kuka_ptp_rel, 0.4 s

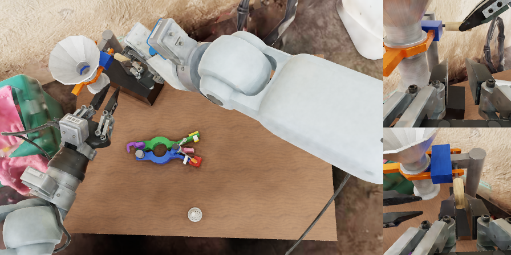R joints -11 37 -52 108 56 -22 -6, 454 6 330, 36 70 -61, 89 -46 -1, 12. L joints 46 -44 56 -109 -29 -19 -56, 403 41 305, 93 -33 -17, -34 -94 0, 20. Camera 147 -199 967, 26 11 -96, 3 -99 -11

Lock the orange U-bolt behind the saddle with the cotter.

R: PTP_REL {A1 0.31, A2 1.41, A3 0.00, A4 -0.68, A5 0.28, A6 -0.58, A7 0.55}
R: GRIP(0.0)
L: GRIP(19.9)
